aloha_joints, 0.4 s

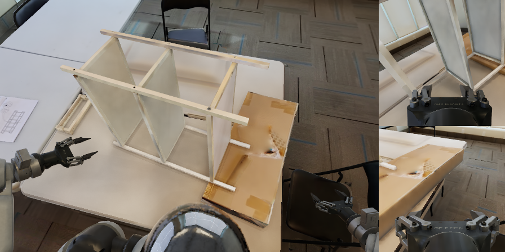R joints -97 47 68 105 23 -33 -49, 421 -474 150, 75 28 -59, 37 -93 3, 102. L joints 126 -49 -108 -111 -39 14 73, 317 455 329, 74 -52 -44, -65 -73 -23, 60. Camera -2 7 1104, 53 12 -84, 23 -97 1
[2.205, -0.846, -1.885, -1.930, -0.683, 0.241, 1.270, 0.59, -1.701, 0.812, 1.194, 1.830, 0.407, -0.577, -0.848, 1.00]

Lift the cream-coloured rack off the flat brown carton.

[2.231, -0.769, -2.035, -2.054, -0.807, 0.285, 1.248, 0.59, -1.701, 0.812, 1.194, 1.830, 0.407, -0.577, -0.848, 1.00]
